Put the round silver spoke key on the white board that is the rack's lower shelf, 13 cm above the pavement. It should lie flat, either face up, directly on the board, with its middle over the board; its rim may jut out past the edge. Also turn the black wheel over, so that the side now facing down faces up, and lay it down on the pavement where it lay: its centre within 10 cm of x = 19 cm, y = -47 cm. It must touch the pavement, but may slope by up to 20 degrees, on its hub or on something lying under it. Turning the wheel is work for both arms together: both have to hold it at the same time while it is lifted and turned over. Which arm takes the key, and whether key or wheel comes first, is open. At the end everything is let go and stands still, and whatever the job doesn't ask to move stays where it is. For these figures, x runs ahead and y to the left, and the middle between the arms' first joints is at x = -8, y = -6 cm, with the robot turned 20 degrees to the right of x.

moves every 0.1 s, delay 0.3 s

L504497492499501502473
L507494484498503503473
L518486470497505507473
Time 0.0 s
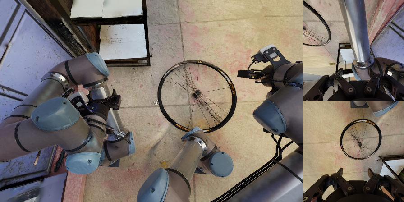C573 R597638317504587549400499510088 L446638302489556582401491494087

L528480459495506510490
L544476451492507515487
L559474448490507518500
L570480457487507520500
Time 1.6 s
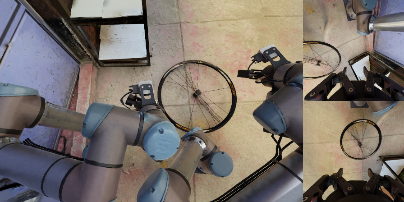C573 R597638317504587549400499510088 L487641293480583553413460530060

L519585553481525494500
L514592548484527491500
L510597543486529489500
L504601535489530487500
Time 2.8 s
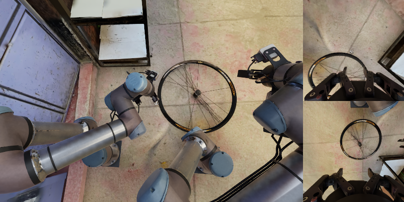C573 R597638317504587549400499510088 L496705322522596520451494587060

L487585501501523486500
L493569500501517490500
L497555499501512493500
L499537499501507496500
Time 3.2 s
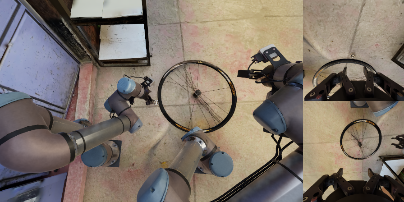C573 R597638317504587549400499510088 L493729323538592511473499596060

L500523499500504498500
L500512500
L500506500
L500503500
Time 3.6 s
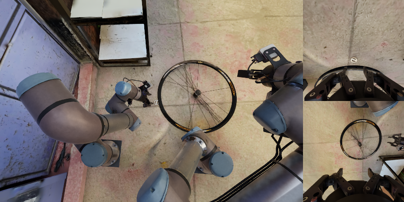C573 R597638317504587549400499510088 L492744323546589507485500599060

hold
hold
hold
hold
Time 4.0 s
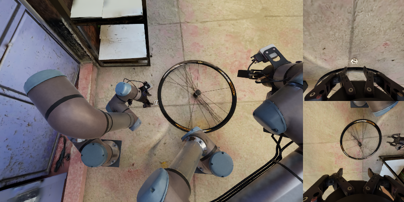C573 R597638317504587549400499510088 L492746323546588506486500599060

hold
L506511501
L512523502
L521540503
L529553503
L529553502
L527549502
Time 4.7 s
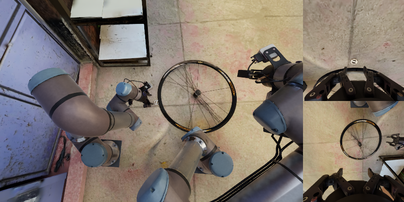C573 R597638317504587549400499510088 L493748324546588506486500599060

L521537501
L516527500
L510517500
L507510499
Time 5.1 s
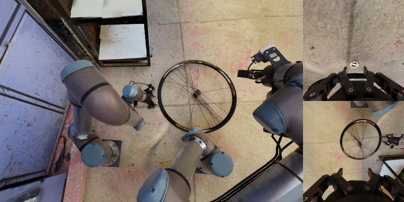C573 R597638317504587549400499510088 L499760325546588506486500599060

L504505499
L503502499
L502501499
hold
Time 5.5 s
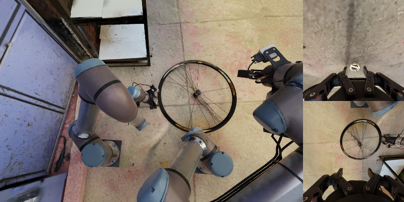C573 R597638317504587549400499510088 L502765325546588506486500599060

hold
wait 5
L499500500500499499460
L499500500500499499460
L499500500500499500460
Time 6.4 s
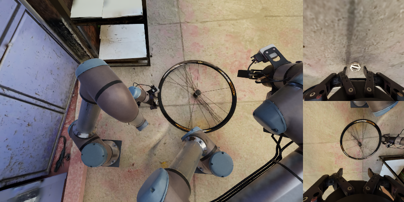C573 R597638317504587549400499510088 L503766325546588506486500599060

hold
L499500500500500500460
L499500500500500500463
L500500500500500500463
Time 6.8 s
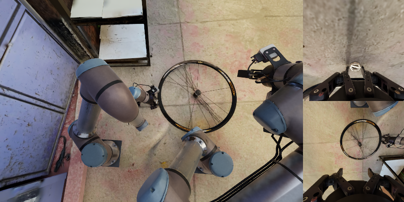C573 R597638317504587549400499510088 L503766325547588507486500599042

L500500500500500500463
hold
hold
hold
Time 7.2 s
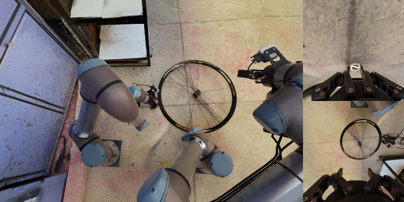C573 R597638317504587549400499510088 L503766325547588507485500599038

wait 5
L495494500
L490488501
L477477506501497500490
L466467512501494500490
L453461528502487500490
L443458543503480500490
L443458561503474499490
L446458574504469499490
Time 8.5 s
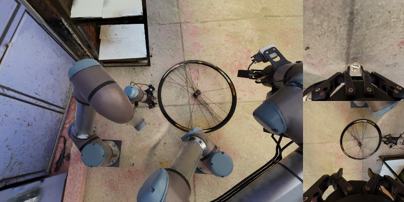C573 R597638317504587549400499510088 L498761326546588508483500599038

L457458585504466499490
L468457593504464498490
L476456597504464498490
L481456599503464498490
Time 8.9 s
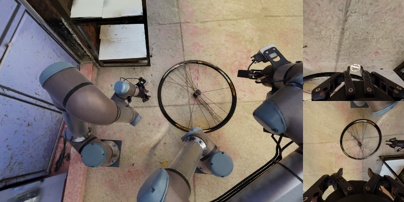C573 R597638317504587549400499510088 L485751339544588519465498593038

L480455599504464498490
L477454599504463498490
L469455597505461497490
L462457595506459496490
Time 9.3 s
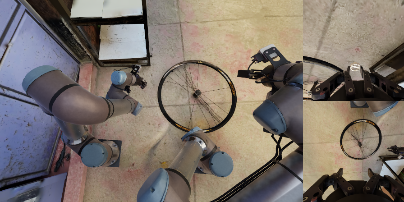C573 R597638317504587549400499510088 L479742361537587533439496579038

L455464594506459495490
L451471594504460495490
L452481589502464495490
L454488584499469496490
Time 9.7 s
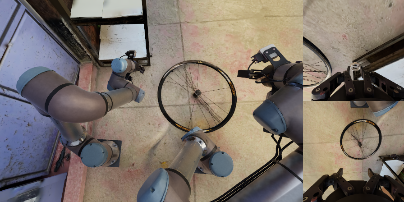C573 R597638317504587549400499510088 L473731385526585547417495555038

L460498571498475496490
L466505560497481497490
L475511543498487498490
L483515530499491499490
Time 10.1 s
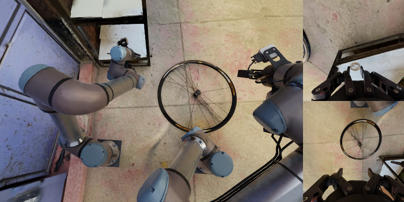C573 R597638317504587549400499510088 L462726406513583554404497528038

L489515519499495499490
L494513511
L497509506500499499514
L498505503500499499514
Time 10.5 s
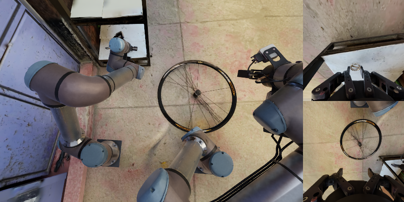C573 R597638317504587549400499510088 L455728418508584554401499515038

L499503502500500500514
L499501501500500500514
L500500501500500500509
hold
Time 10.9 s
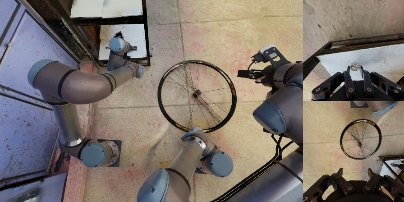C573 R597638317504587549400499510088 L454730420507584554401500514040

hold
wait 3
R503506503499499502463 L501496497
R507512506497498504463 L501491495
R515527513494495508463 L507485481501499497500
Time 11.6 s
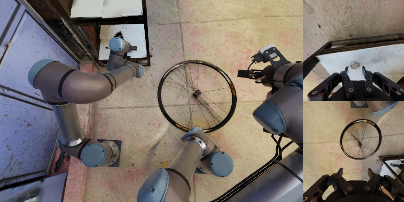C573 R597638317504587549400499510088 L454730420507584554401500513051

R522539519491493512490 L513479469502499494500
R529552525488491515476 L524481447502498488500
R535562530486489519492 L533485429502498484500
R539571533485487521500 L539495416500497479500
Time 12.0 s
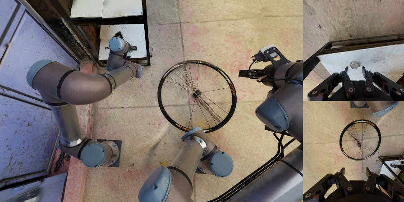C573 R599641319500588547400496508068 L454729418508584554401501513051

R542578534485486523500 L543504409498497477500
R544583535485486524500 L545514408495498475500
R545586535485485525500 L546521410493498474500
R546588535485485525500 L547525410492498473500
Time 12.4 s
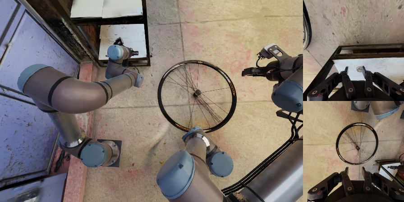C573 R607655325484592536402482501051 L460726404516582555401512511051

R546589534485485525500 L547527410491498473500
R545590533486486525500 L546527409490499474500
R545591533486486525500 L545528408489499474500
R544593531487486524500 L544526408488499475500
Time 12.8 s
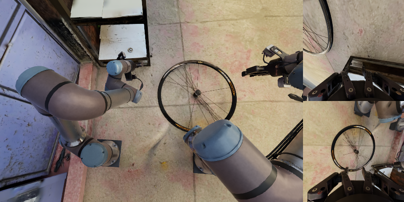C573 R617675334461590521408462492051 L471731382532579552406533508051

R543594531488486524500 L543525408487500475500
R542595530488487523500 L542523409486500476500
R540595529489487523500 L542521409486501476500
R539596528489487523500 L541519410485501477500
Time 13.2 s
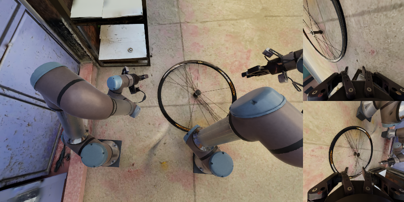C573 R629696342442581505419443488051 L482738361549575546416553503051

R537597527490487522500 L540517410484502477500
R532592523491489521500 L535515417484503478500
R526586520492490519500 L531513423484504480500
R518571515493492515500 L523510438487504483500
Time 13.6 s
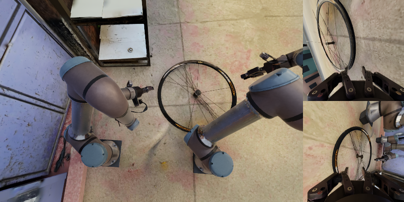C573 R639719349428568491433427486051 L492743339563568537428569495051

R512557511495493512500 L518508450489504486500
R506539507496495508500 L511505466493503491500
R503524504498497505500 L507503479496502494500
R501513502499498503500 L504501488498501497500
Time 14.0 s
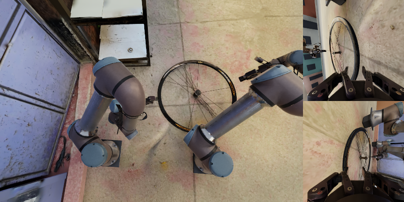C573 R646739354419555480447417486051 L500747321575560527440579488051

R500507501 L502500493
R500504500 L502500496
R500502500 L501500497
hold
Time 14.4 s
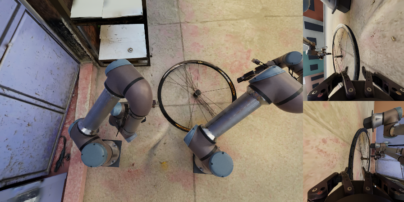C573 R647746356417550477452414486051 L502748315579557523445582485051

hold
hold
hold
hold
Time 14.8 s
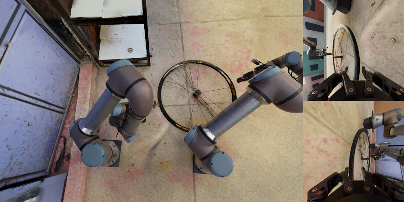C573 R647747356417550476452413486051 L502748314579557523445582485051

hold
R495507499 L503506502
R490515498 L507513503
R481523495 L515521505
R474527493 L522526507
R471525493 L525525508
R472521493 L525522508
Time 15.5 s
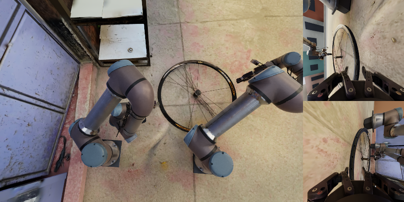C573 R646748355417550476452413486051 L502749315579557523445582485051

R476515494 L521517506
R481510495 L517513505
R487506497 L512509503
R492503498 L508506502
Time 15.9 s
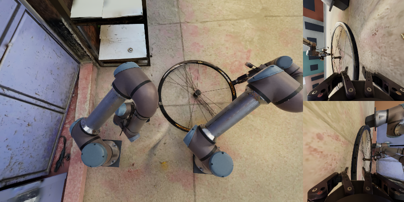C573 R640755354417550476452413486051 L508755316579557523445582485051

R495501499500501499460 L505504501499500500460
R498500500500501499460 L503502501499500500460
R499499500500501499460 L501501500499500500460
L501501500
